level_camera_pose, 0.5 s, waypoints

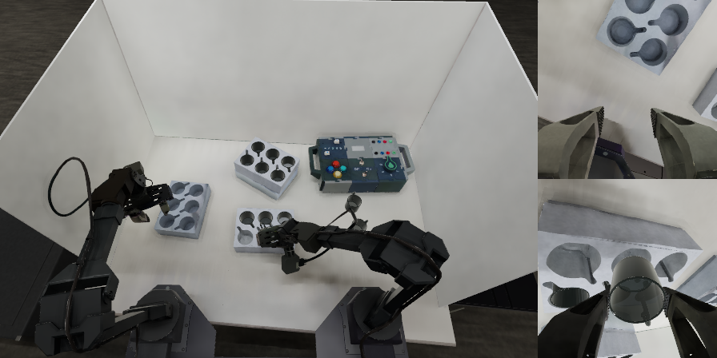R -14 911 351, -38 87 31, -90 -28 -32, 47. L -349 788 365, 1 100 1, 92 -1 39, 46. Camera 1030, -2 85 53, 100 2 0
R497728338462587531410472468047 L413697341501600501592499539046

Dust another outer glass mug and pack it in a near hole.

R496731338467591526408475470036
